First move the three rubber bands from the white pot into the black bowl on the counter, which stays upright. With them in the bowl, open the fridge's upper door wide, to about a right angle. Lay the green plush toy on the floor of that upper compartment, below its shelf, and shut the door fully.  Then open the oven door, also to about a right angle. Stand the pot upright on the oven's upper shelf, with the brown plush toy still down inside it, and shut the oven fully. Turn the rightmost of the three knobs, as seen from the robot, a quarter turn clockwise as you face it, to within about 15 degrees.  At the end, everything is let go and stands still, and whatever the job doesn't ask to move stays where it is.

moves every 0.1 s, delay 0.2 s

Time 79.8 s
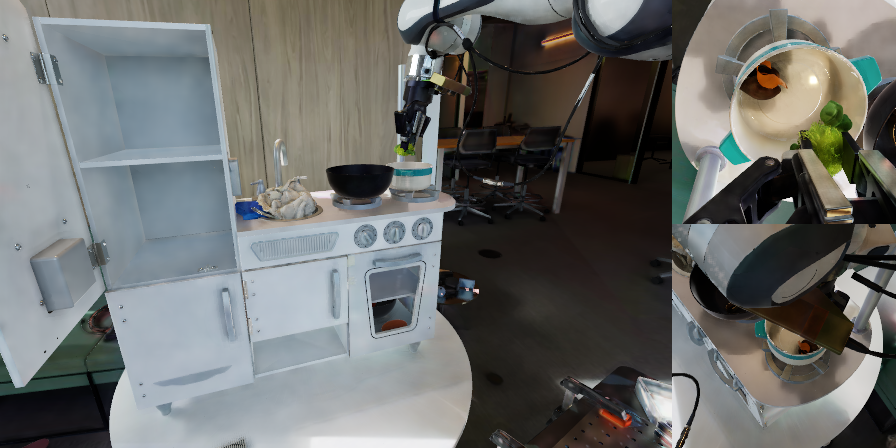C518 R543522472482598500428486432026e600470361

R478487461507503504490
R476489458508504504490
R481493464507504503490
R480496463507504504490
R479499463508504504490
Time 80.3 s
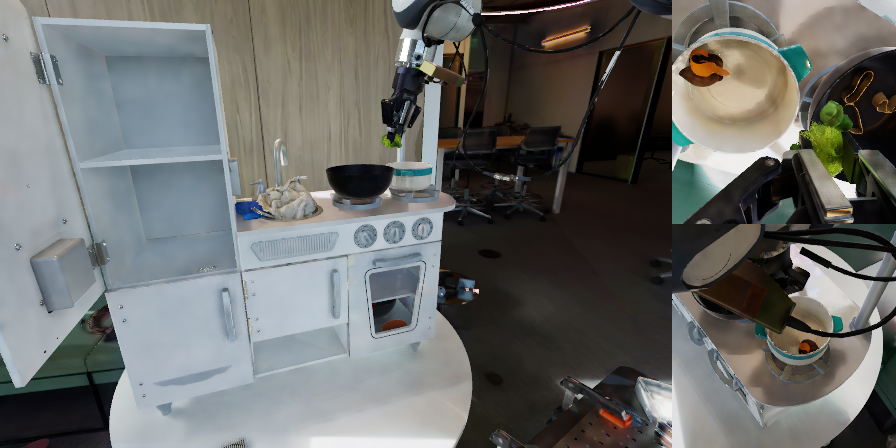C518 R533516461477597507427488432026e601463349

R476501461509504504490
R482503466508504503490
R481505465508504503490
R480507465508504503490
R476508463509504504490
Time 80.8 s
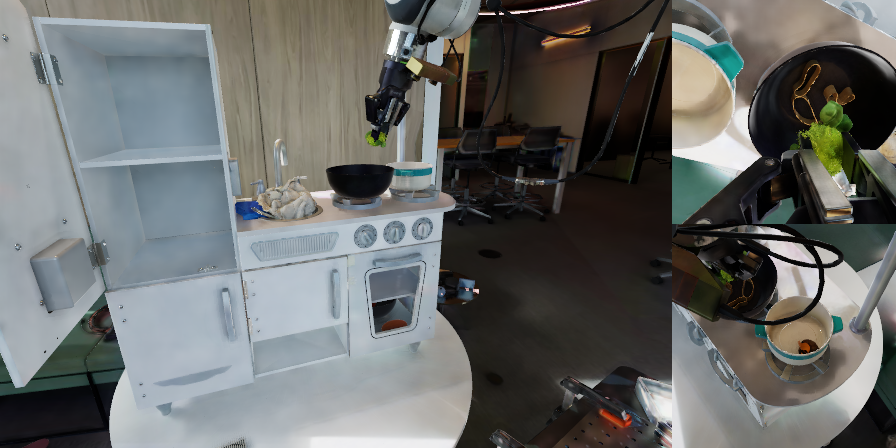C518 R522514450473595516426490433026e603459338

R482508469508504503490
R482508468508504503490
R481509468508504504490
R477510466509504504490
R482509471507503504490
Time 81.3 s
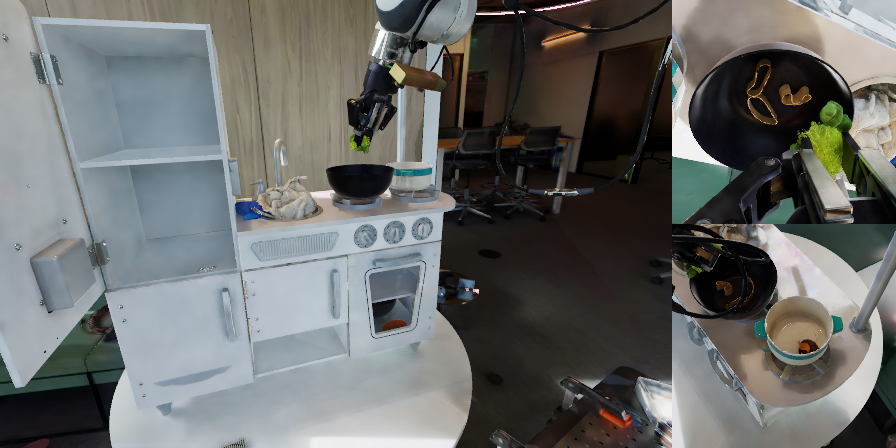C518 R511516440470592524424492435026e605457330

R482509469507504504490
R481509470508504504490
R477510467509504505490
R482509471507503504490
R481509470507503504490
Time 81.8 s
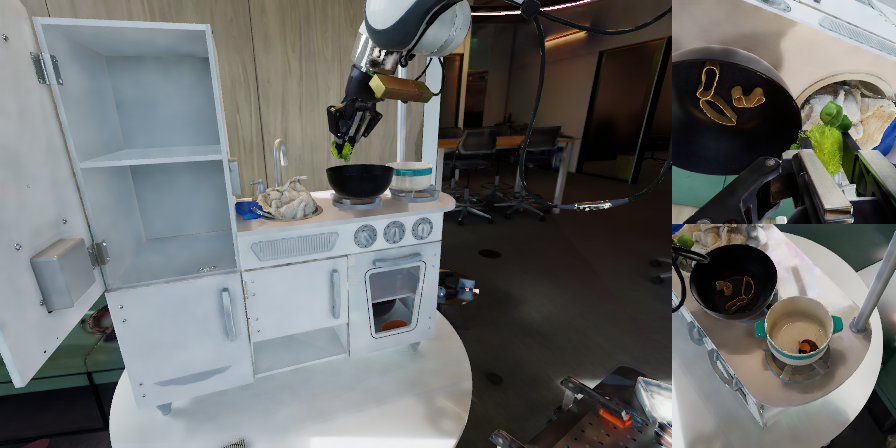C518 R500519429467589533423494437026e606456325

R481508471508504504490
R477509468509504505490
R482508472507503504490
R481508471507503505490
R480508472507504505490
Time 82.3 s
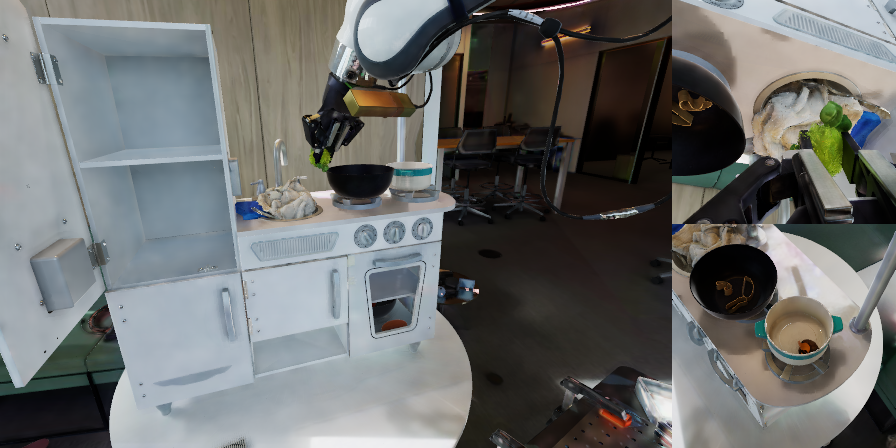C518 R488522419465584541421497438026e605456321

R476508469508504505490
R481508474506503505490
R479510476507503505490
R476511479507503505490
R470514477508503506490
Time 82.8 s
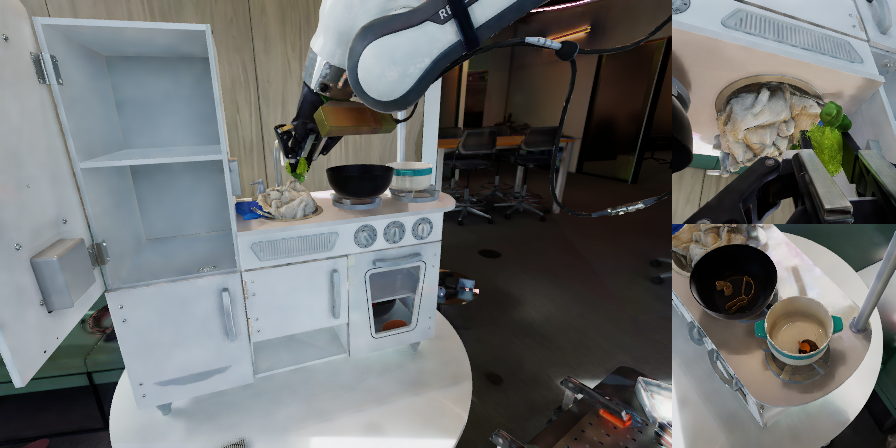C518 R479524409463580548419498441026e604456320

R475513481505502505490
R471515483505502505490
R466514486505502505490
R460515485506502506490
R466514488504501505490
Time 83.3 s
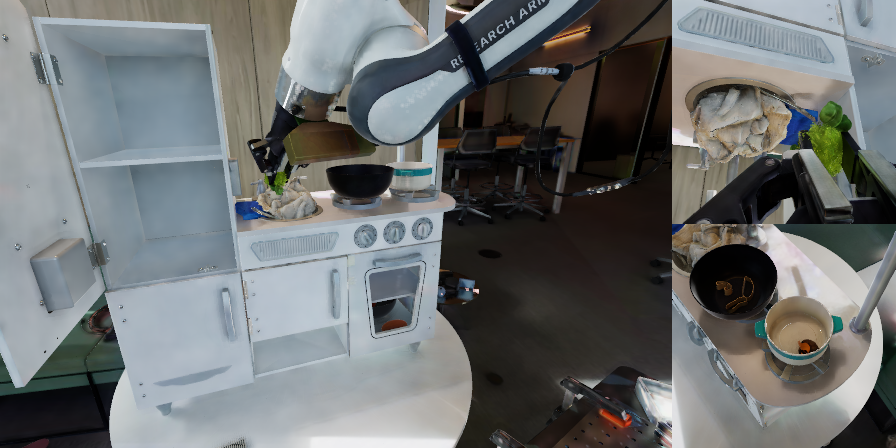C518 R469527400461572558417500444026e600457322

R464517491504502504490
R461518493505503504490
R455520491506503504490
R461519491504502503490
R458522492504501503490
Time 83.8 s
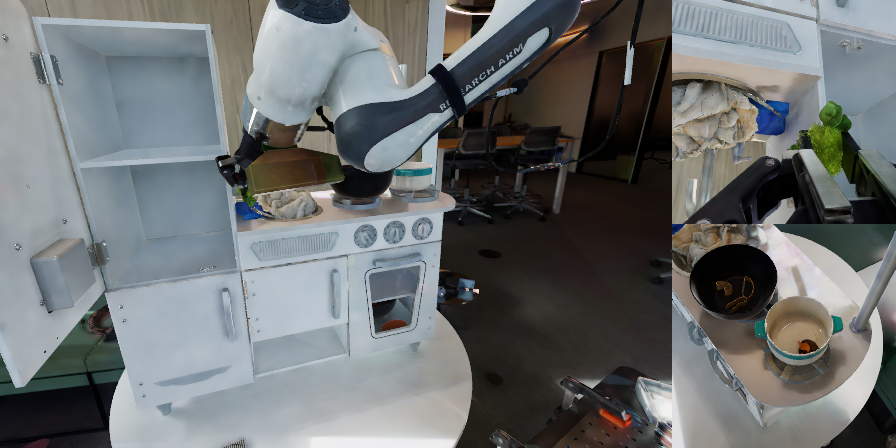C518 R458531397459565564416500446026e594459329

R457523496505502503490
R453526496506502504490
R460524496504501503490
R458526498504501502490
R457527501505501502490
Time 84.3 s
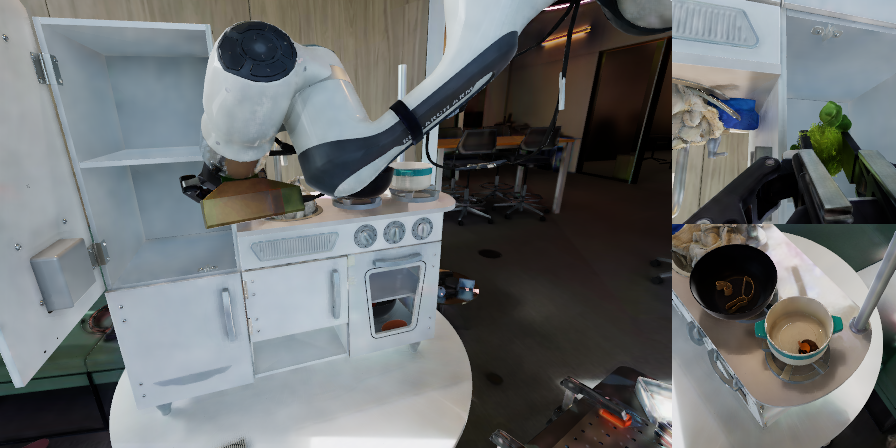C518 R444536395458557570414500449026e584465339

R453528502506501502490
R460526500505501502490
R461528505504500501490
R461529511504500501490
R459530516504500501490
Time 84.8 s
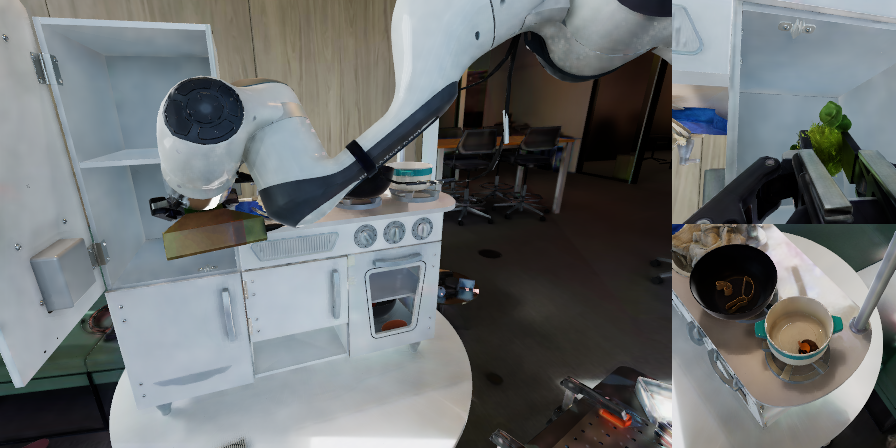C518 R430544397458551575413499451025e570476346

R466526512503500500490
R467528515
R468528519
R468528524503498499490
R472525519503497498490
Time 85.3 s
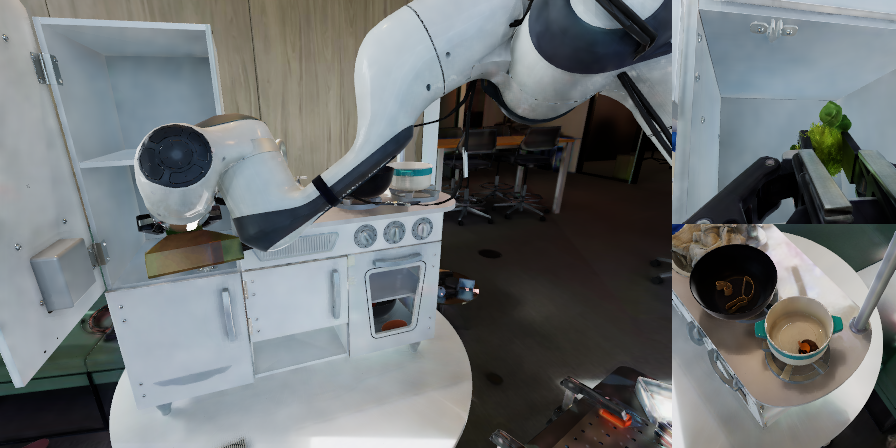C518 R420552405458548577411498454025e561487350

R471526519502496498490
R469527519502496498490
R466527522502495498490
R469524516502495498490
R470526511502494498490
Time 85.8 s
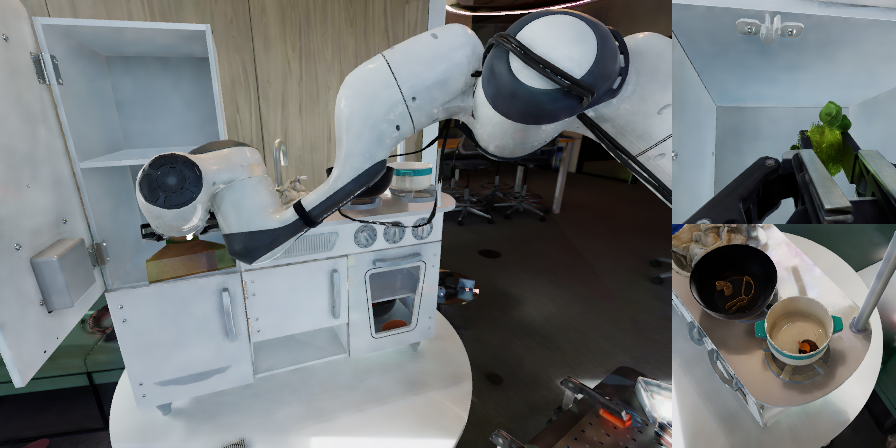C518 R414559417460547579410498456025e554499354

R472526508502494498490
R476519500502494498490
R479513495502494498490
R482507489503494498516
R485503487503494498516
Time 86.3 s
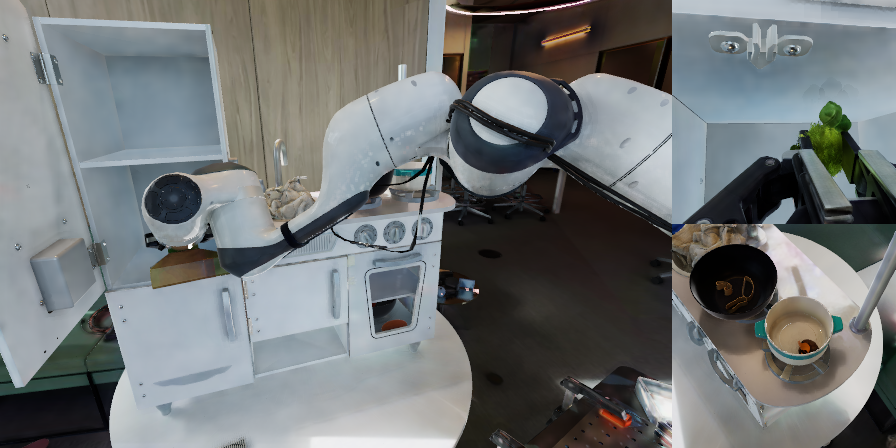C518 R410567425460548578410497456025e550510356

R486502485503494498516
R488502486503494498508
R490503488502496498500
R494503492501497498500
R497502497
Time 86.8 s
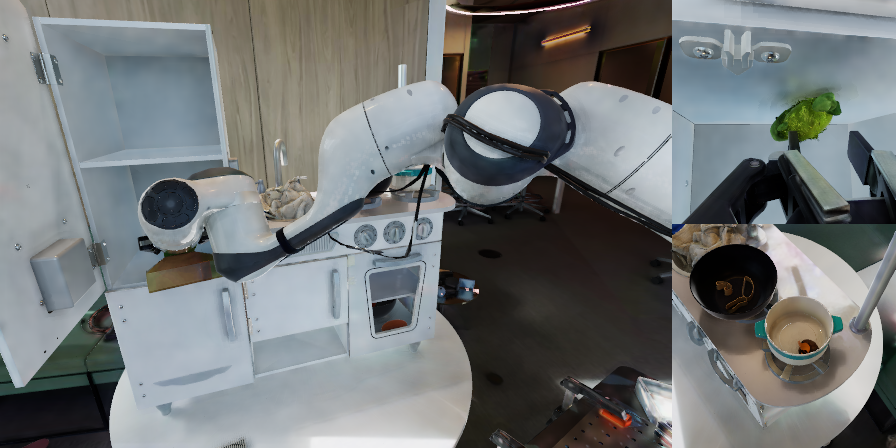C518 R407567423458547578412499453041e548513355

hold
R502501502
R502501502
R502501500
R508494488
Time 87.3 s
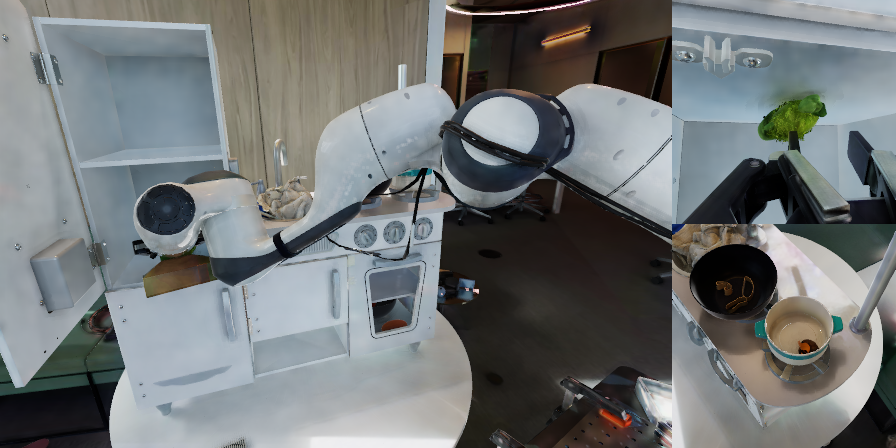C518 R406568422457546578413501451041e547513353

R514487476
R521479465
R521480468
R530472460
R538467454
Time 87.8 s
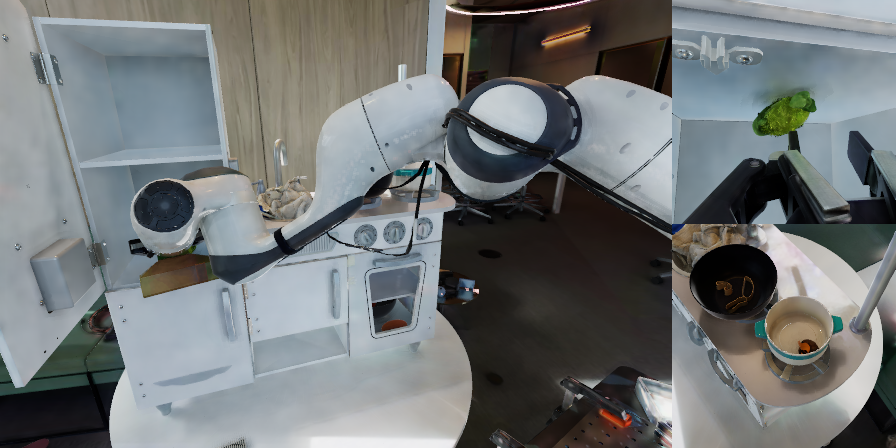C518 R406564416455547576414500449041e549508352

R545460447500504499500
R550454442500504499500
R545465457501504499500
R547465458502504499500
R549466457502503499500
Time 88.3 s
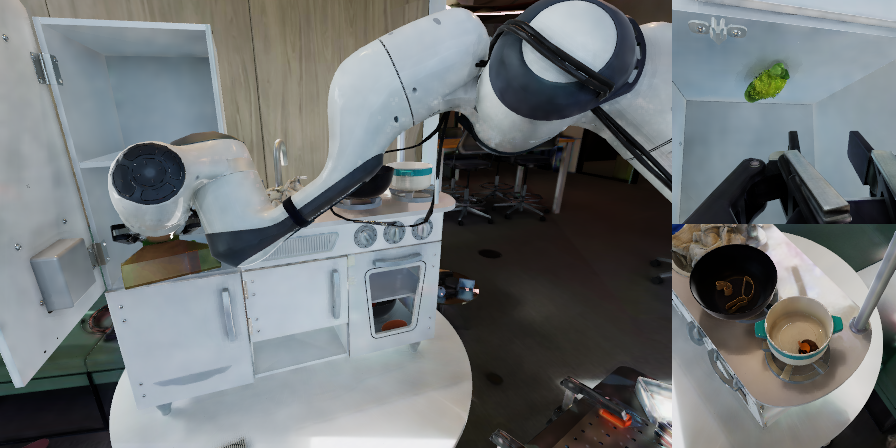C518 R412551399454548575414498449041e556492347

R542476467501503499500
R536484478501503499500
R529494491501504499500
R524501498501504499500
R520503500501504499500
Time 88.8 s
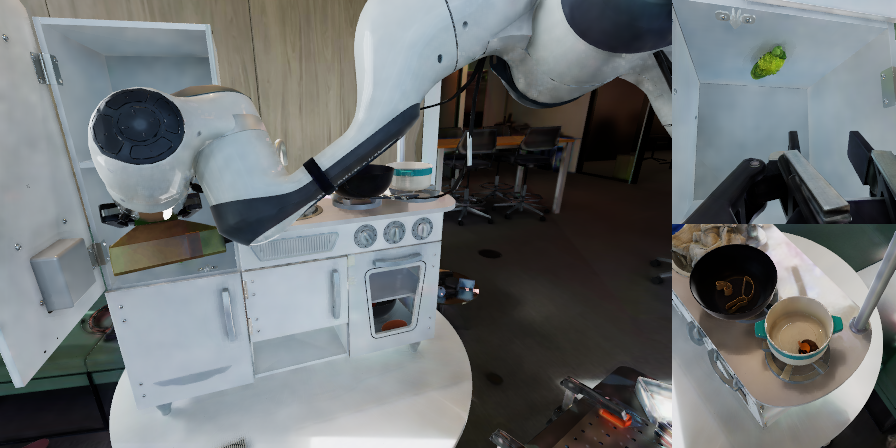C518 R418542389454547575414499449041e563481342

R518502499501503500500
R515500497
R511500496
R507500497
R502500498
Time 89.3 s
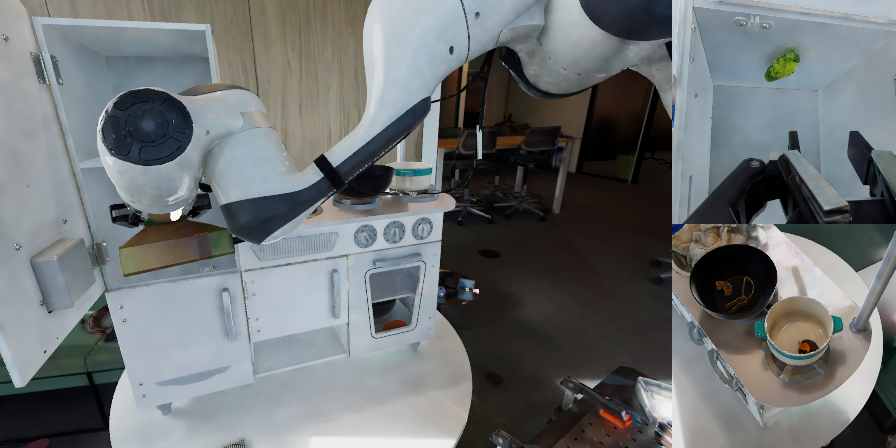C518 R423542389457547577413499451041e565478341

hold
R497500501
R496500502
R496501501
R497501501
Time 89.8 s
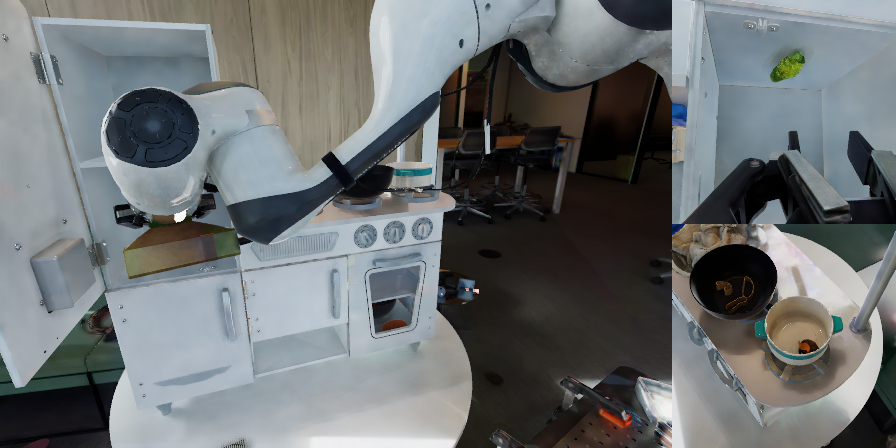C518 R425542388457547577412500452041e566477341

R497501500
R497502500
R497502500
R497502500
R497503485500499500460
R497505470501497501460
R498505457502496501462
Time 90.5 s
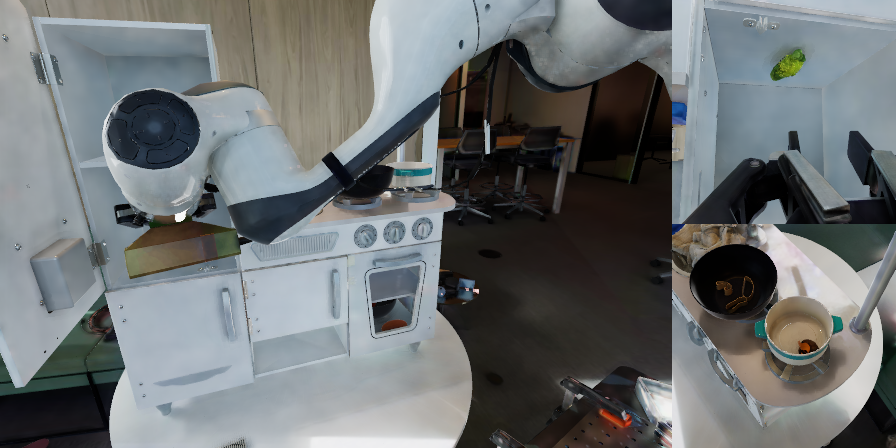C518 R425542388457547577413500451040e566477341

R501505462502497501472
R504503460503498501483
R507501460503498501493
R508500456504497501500
R509498464504498501500
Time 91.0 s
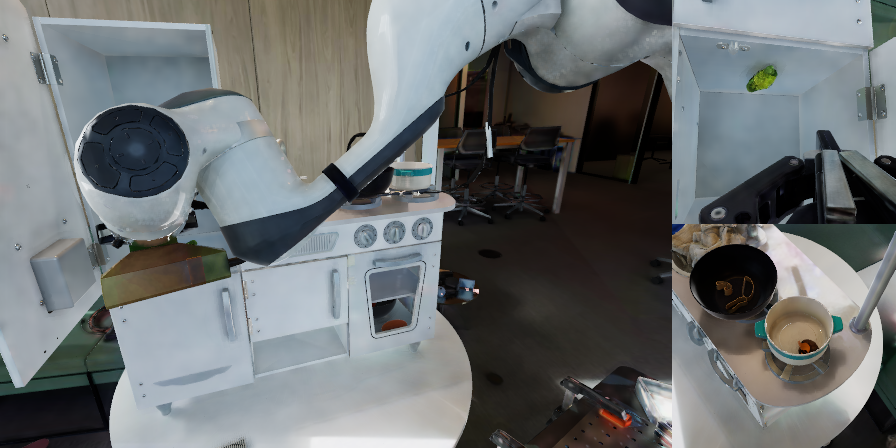C518 R422545373452546575415499447000e565477338

R508496463504498501500
R505495462504497501500
R503496457504497502500
R503496465504497501500
R499495465504498501500
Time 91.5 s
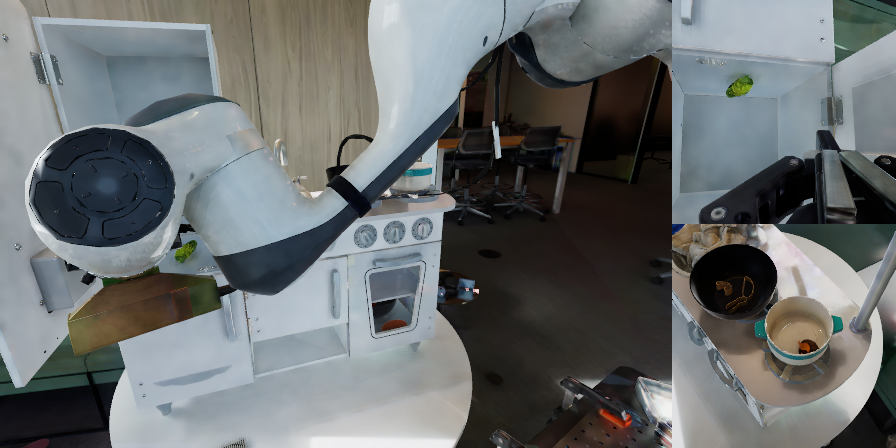C518 R422546358448543573418499442000e564476334

R493494465504497501500
R488494461504497502500
R488496468503498501500
R483497467503498501500
R479498465502497501500
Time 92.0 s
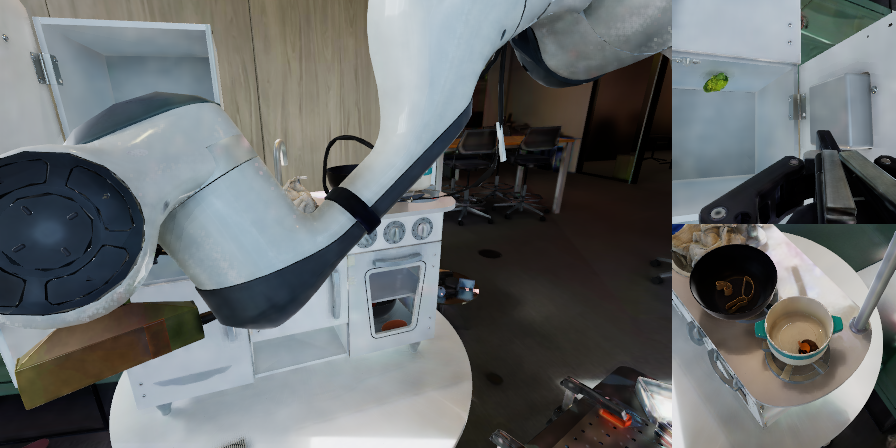C518 R420545343443539572421499438000e563476329

R475498461503497501500
R478499468502498501500
R474499469502498501500
R469499470502498500500
R464498468503498500500
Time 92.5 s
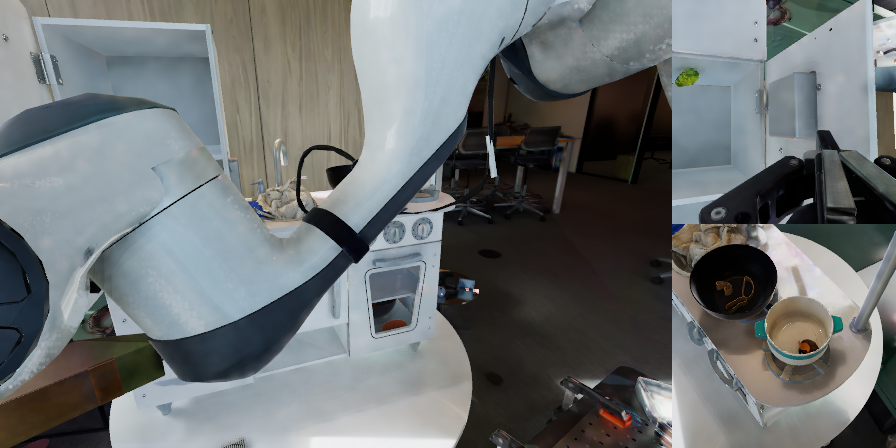C518 R414544330439536570424498435000e558480325

R469500475503498499500
R463501482503499498500
R456502490502500498500
R448501494
R456502497
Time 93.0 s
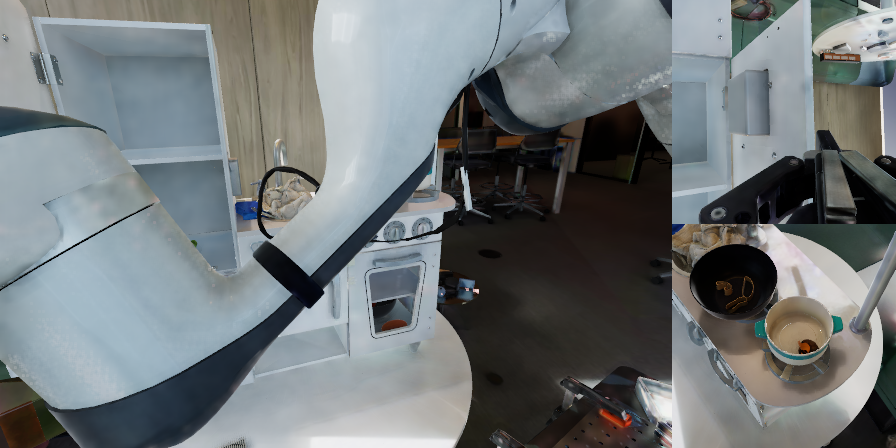C518 R403543321436535569426498433000e551488322

R462504510502501498500
R467503523502500498500
R471500530503500498500
R486498533
R501498533
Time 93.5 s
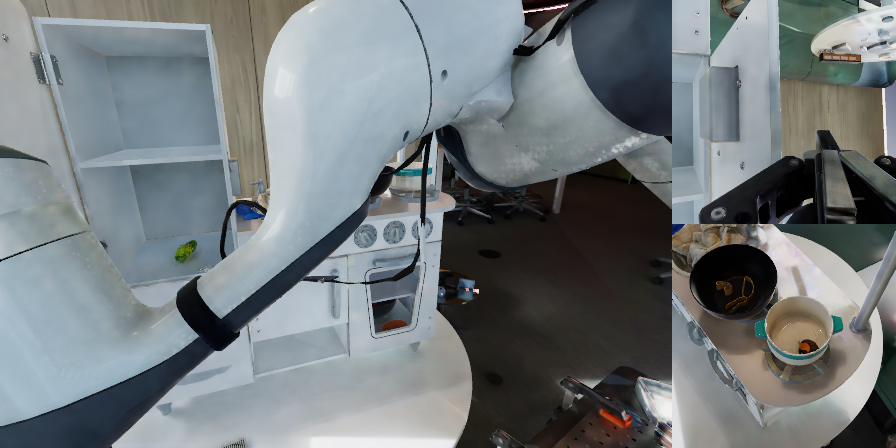C518 R392544327438535570425498434000e544498321

R519498527501497499500
R534497521502497499500
R539495515502498499500
R547494521
R552494525
